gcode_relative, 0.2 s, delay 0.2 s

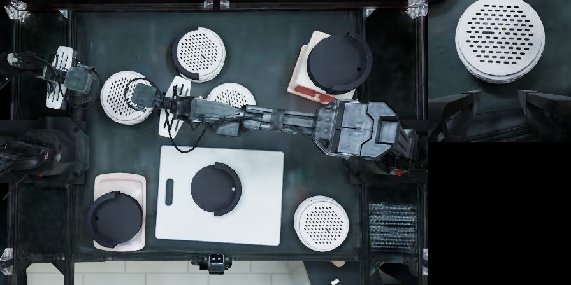R 126 147 62, 16 52 -84, -96 29 0, 5. L 176 343 78, -8 -39 -92, -98 22 -1, 49. Camera 2 -5 867, 3 1 -100, 0 -100 -1

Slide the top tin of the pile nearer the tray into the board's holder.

T1 G91 G1 X-0.4 Y0.4 Z0.8 A0.3 B-0.1 C0.2 S3.8
T2 G91 G1 X0.0 Y0.0 Z0.0 A0.0 B0.0 C0.0 S49.9
